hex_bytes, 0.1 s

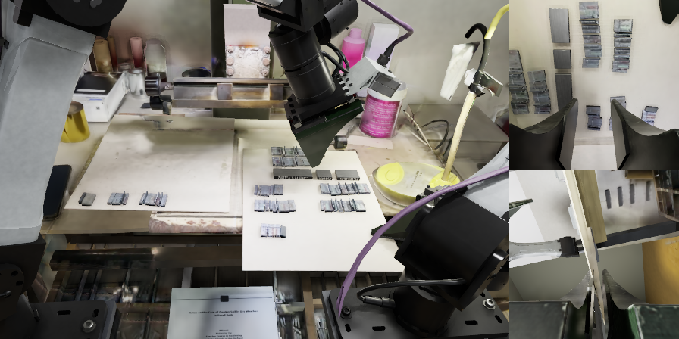R 208 416 407, -94 14 32, 8 98 -20, 9. L 109 333 502, 47 88 -3, 3 -5 -100, 36. Camera 416, 3 60 80, 100 -4 0

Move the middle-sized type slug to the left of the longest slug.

800800800800800800FFF7FA8007FD8008008009AA
